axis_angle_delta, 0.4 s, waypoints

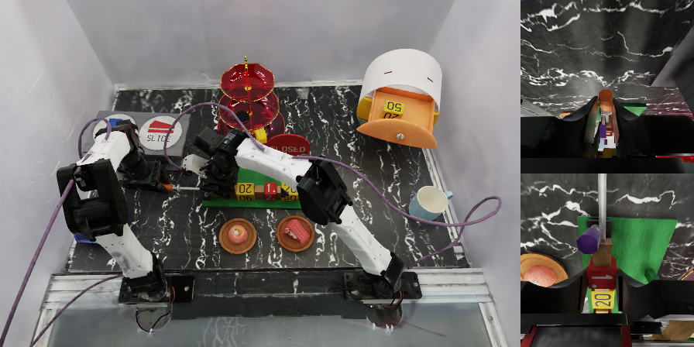R 283 126 49, 1 35 -94, 100 -4 -1, 42. L 292 314 54, -2 -8 -100, 100 -5 -2, 20. Camera -189 3 940, 51 1 -86, -1 -100 -2

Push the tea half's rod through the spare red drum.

right position: 0.0 -0.1 0.0; rotation: 0.36 -0.93 0.02 0.4; gripper: 3.1
left position: 0.1 0.0 -0.6; rotation: -0.95 -0.29 0.09 1.1; gripper: 0.7
